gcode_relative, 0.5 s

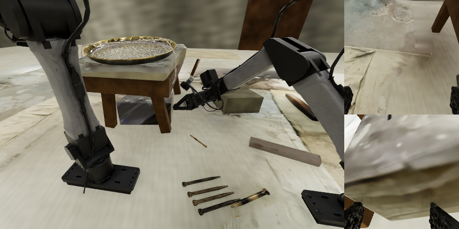R 350 150 66, -24 91 -34, 88 6 -46, 65. L 274 586 312, 83 1 -56, 0 -100 -1, 94. Camera -254 80 385, 85 12 -51, 15 -99 1

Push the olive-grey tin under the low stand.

T1 G91 G1 X2.7 Y-48.5 Z27.9 A1.3 B0.6 C-0.9 S64.4
